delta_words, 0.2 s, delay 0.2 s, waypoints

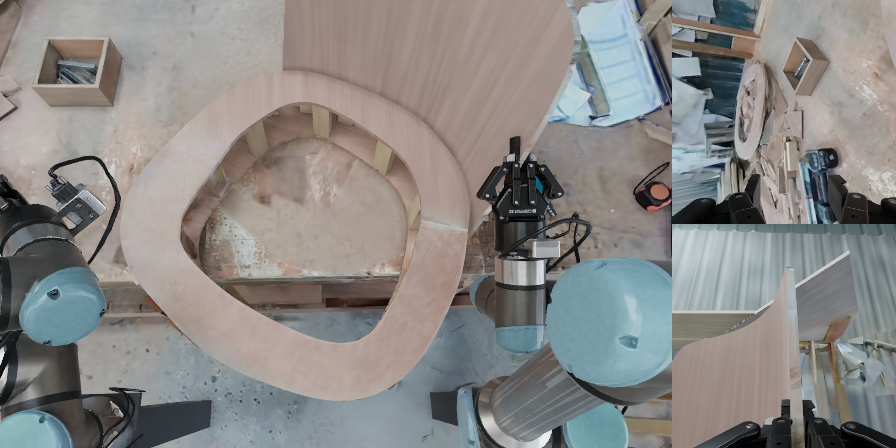R 300 594 352, -4 -41 91, 100 0 4, 11. L -457 604 261, -63 49 61, 35 87 -34, 59. Camera 999, 2 94 35, 100 -2 0

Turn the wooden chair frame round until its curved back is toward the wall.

R left 4 up 10 near 2 tipaway 1 ccw 1 close 11 L left 1 ccw 1 open 1
